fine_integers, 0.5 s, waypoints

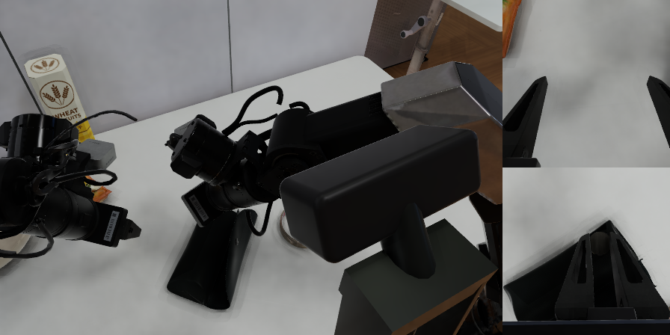R 339 -1 86, 62 19 -76, 28 -96 -1, 18. L 354 145 85, 35 -32 -88, -67 -74 0, 85. Camera -25 105 565, 60 -31 -74, -46 -89 0
33855,-110,8647,-28286,-3994,-10327,1812,35391,14506,8456,26959,-10428,6747,8487

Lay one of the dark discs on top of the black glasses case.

31765,831,7350,-28419,-4085,-10049,1386,35343,14527,8390,26943,-10452,6720,8456
